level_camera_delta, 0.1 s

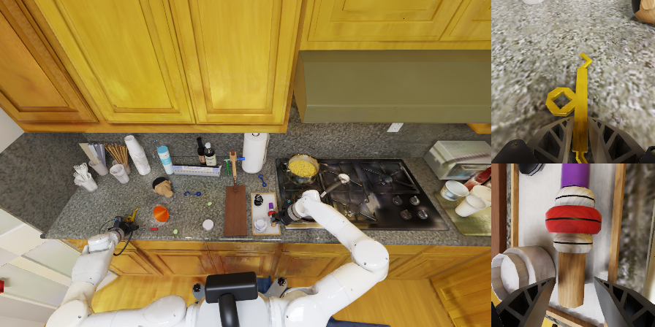R 147 1079 545, -50 86 11, 87 49 5, 36. L -659 1102 559, -7 67 74, 100 0 9, 12. Camera 1111, -1 74 68, 100 1 0

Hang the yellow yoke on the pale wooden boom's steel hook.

R513477499501501501501 L506468501502502502488
